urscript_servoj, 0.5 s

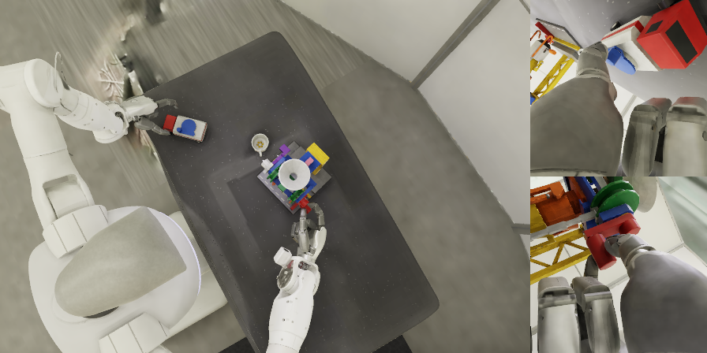R joints 77 -51 -13 89 14 3 17, 526 -75 237, 14 92 36, -70 -17 70, 16, tips -45 -86 192, -43 -107 192, -23 -77 97, -4 -81 91, 15 -88 82. L joints 152 -60 -134 116 -19 -54 31, 287 426 85, 39 -41 -82, 72 70 -1, 84, tips -56 51 200, -56 151 198, -21 75 100, -1 76 94, 18 83 84. Camera 385 -87 1322, 8 14 -99, 87 -50 0
servoj([1.3510, -0.8864, -0.2289, 1.5537, 0.2399, 0.0567, 0.2972]) # right
rq_move(213) # right
set_thumb([-0.045, -0.086, 0.192]) # right
set_index([-0.043, -0.107, 0.192]) # right
set_middle([-0.023, -0.077, 0.097]) # right
set_ring([-0.004, -0.081, 0.091]) # right
set_little([0.015, -0.088, 0.082]) # right
servoj([2.6532, -1.0522, -2.3449, 2.0330, -0.3333, -0.9399, 0.5387]) # left
rq_move(37) # left
set_thumb([-0.056, 0.051, 0.200]) # left
set_index([-0.056, 0.151, 0.198]) # left
set_middle([-0.021, 0.075, 0.100]) # left
set_ring([-0.001, 0.076, 0.094]) # left
set_little([0.018, 0.083, 0.084]) # left

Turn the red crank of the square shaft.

rq_move(232) # right
set_index([-0.043, -0.108, 0.192]) # right
servoj([2.6526, -1.0634, -2.3555, 2.0223, -0.3343, -0.9437, 0.5496]) # left
rq_move(29) # left
